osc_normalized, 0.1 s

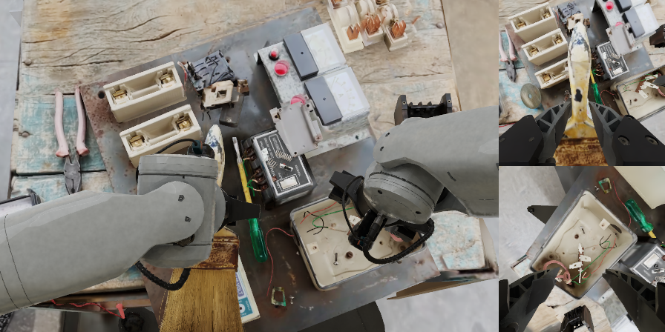R 250 -255 106, 0 0 -100, 79 62 0, 73. L 324 -24 174, 17 -13 -98, -41 -91 5, 28. Camera 149 -19 946, 27 -10 -96, -35 -94 0

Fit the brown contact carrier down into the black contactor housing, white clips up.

[-0.005, 0.004, -0.023, 0.000, 0.000, 0.000, -0.61, 0.000, 0.000, 0.000, 0.000, 0.000, 0.000, 1.00]
